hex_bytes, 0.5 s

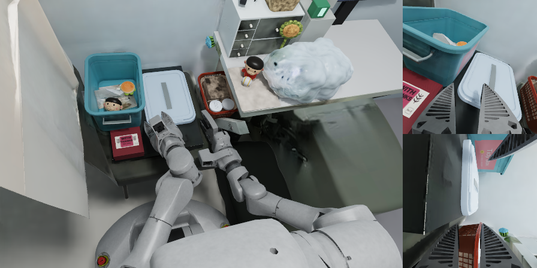R 143 962 571, -38 20 90, -8 -98 18, 49. L -45 918 523, -30 56 77, 81 -27 52, 61. Camera 982, 12 88 46, 99 -14 0

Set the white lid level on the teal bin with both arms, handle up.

8008008008008008009587F77EA90B8008008007EB
